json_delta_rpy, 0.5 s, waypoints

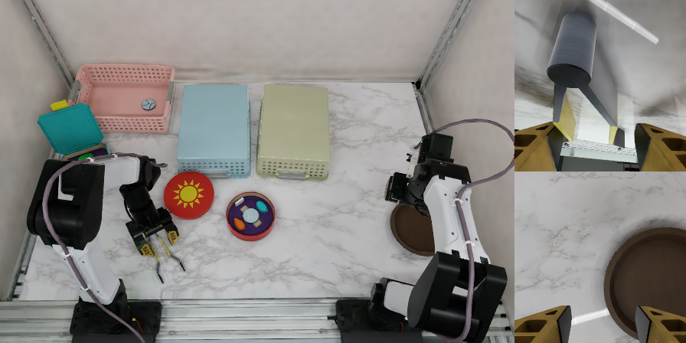R 256 -378 127, 32 -9 -94, -27 -96 0, 46. L 171 224 17, -46 -24 -85, 52 -85 -4, 49. Camera -170 -2 969, 51 -2 -86, -1 -100 1

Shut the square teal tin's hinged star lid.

{"right": {"position": {"x": -0.2, "y": -0.3, "z": 0.0}, "rotation": {"roll": 0.0, "pitch": 0.1, "yaw": -0.1}}, "left": {"position": {"x": -1.8, "y": 1.2, "z": 30.0}, "rotation": {"roll": -1.5, "pitch": -9.9, "yaw": -0.4}, "grip": 0.53}}
